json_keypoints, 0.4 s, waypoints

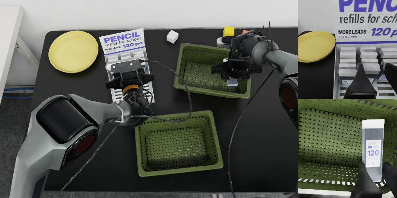R 416 -245 79, 15 -8 -99, -6 -100 7, 32. L 446 83 115, 89 15 -44, 16 -99 -1, 39. Camera -3 0 847, 42 2 -91, -2 -100 -4
{"right": {"points": [398.6, -235.7, 196.9, 418.0, -219.4, 76.8, 414.7, -271.2, 80.5]}, "left": {"points": [340.1, 65.8, 168.2, 451.1, 54.2, 115.1, 441.8, 112.4, 115.7]}}

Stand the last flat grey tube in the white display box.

{"right": {"points": [364.5, -202.4, 285.9, 402.7, -225.4, 172.6, 408.1, -262.8, 189.6]}, "left": {"points": [318.7, 63.0, 203.2, 428.8, 47.2, 149.8, 420.1, 104.2, 146.2]}}
